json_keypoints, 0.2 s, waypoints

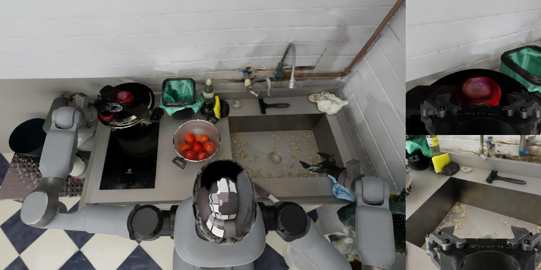R 299 -450 168, 73 34 -60, 40 -92 -4, 102. L 617 445 252, 75 -43 -50, -50 -87 0, 102. Camera -119 42 1150, 49 0 -87, -3 -100 -1
{"right": {"points": [211.9, -490.6, 239.5, 275.2, -394.1, 170.1, 323.4, -505.9, 165.6]}, "left": {"points": [526.5, 497.4, 312.0, 586.2, 392.5, 252.4, 646.9, 498.1, 252.0]}}

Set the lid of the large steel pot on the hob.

{"left": {"points": [536.2, 492.9, 305.8, 596.0, 388.3, 245.9, 656.5, 494.0, 245.5]}}
